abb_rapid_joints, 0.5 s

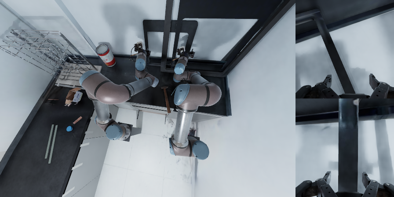R joints 96 -44 87 -209 -110 2, 850 -191 236, 95 -25 -21, 24 97 -6, 76. L joints 63 -60 101 -198 -55 11, 796 231 279, 93 15 -32, -2 92 38, 87. Camera 81 -5 954, 30 14 -94, 18 -98 -9
T_ROB_R: MoveAbsJ [95.5,-44.3,87.1,-209.2,-109.7,1.9], vmax, fine, tool0;
T_ROB_R: g_MoveTo 75.9;
T_ROB_L: MoveAbsJ [62.8,-59.6,101.2,-198.1,-55.4,10.9], vmax, fine, tool0;
T_ROB_L: g_MoveTo 87.4;

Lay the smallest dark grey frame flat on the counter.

T_ROB_R: MoveAbsJ [96.8,-49.6,92.8,-209.7,-110.9,2.2], vmax, fine, tool0;
T_ROB_L: MoveAbsJ [63.2,-58.1,100.7,-202.0,-58.0,5.9], vmax, fine, tool0;
